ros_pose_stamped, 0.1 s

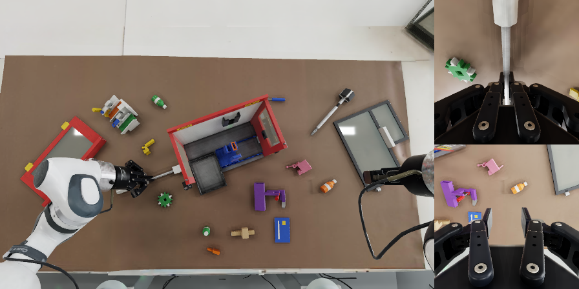R 457 -360 340, 0 0 -100, 6 -100 0, 40. L 451 245 21, -4 -53 -85, 91 33 -25, 8. Camera 451 20 890, 14 -2 -99, 0 -100 2
right_pose: {position: {x: 0.4569, y: -0.3600, z: 0.3400}, orientation: {x: -1.000, y: -0.028, z: 0.000, w: 0.000}}
right_gripper: {position: 0.0400}
left_pose: {position: {x: 0.4511, y: 0.2447, z: 0.0214}, orientation: {x: 0.525, y: 0.804, z: -0.243, w: 0.134}}
left_gripper: {position: 0.0083}

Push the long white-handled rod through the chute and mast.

right_gripper: {position: 0.0398}
left_pose: {position: {x: 0.4552, y: 0.2374, z: 0.0235}, orientation: {x: 0.526, y: 0.804, z: -0.245, w: 0.135}}
left_gripper: {position: 0.0000}
